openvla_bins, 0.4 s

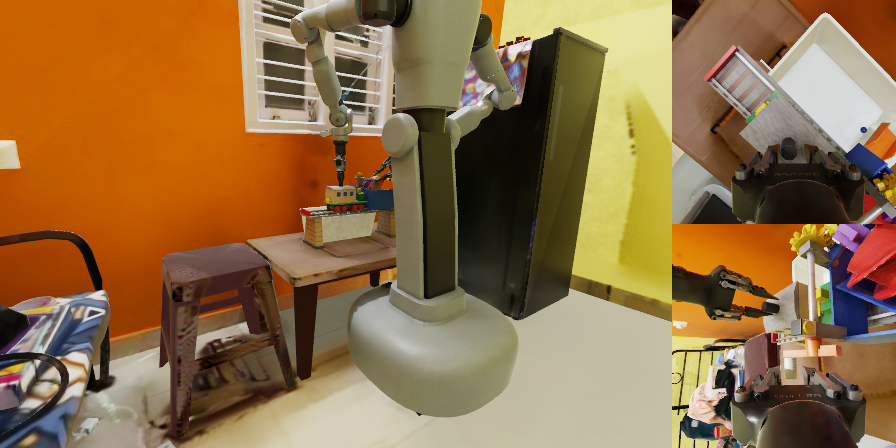R 177 -205 1392, -83 56 -5, 47 75 47, 30. L 23 -191 1452, 2 97 23, 25 -22 94, 34. Camera 450, 1 -97 -25

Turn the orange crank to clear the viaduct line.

144 118 129 128 128 128 78 128 110 124 128 128 128 87
